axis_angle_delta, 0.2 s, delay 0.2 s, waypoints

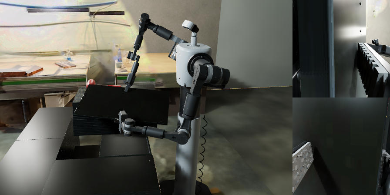R 467 -262 350, 37 29 -88, -18 -91 -37, 59. L 531 41 249, 17 -99 -3, -8 -4 100, 33. Camera 534 1775 1031, -10 -93 -34, -99 11 0

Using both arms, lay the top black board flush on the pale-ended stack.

right position: 0.1 -0.1 0.3; rotation: 1.00 0.01 0.04 1.0; gripper: 1.8
left position: 0.0 0.1 0.6; rotation: 1.00 0.01 0.04 1.1; gripper: 0.0
